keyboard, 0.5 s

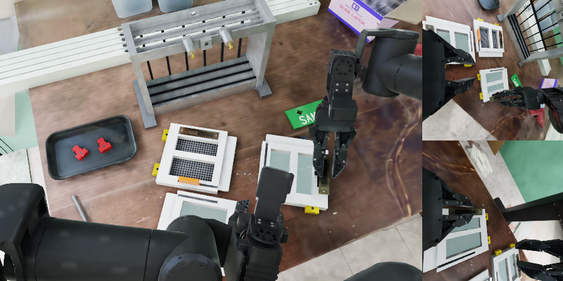R 263 727 287, 3 76 -65, -97 18 17, 22. L 96 669 181, 15 82 55, 96 0 -26, 43. Camera 783, 0 89 45, 100 0 0

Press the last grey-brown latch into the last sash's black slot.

R> a3 f12 w4 x22
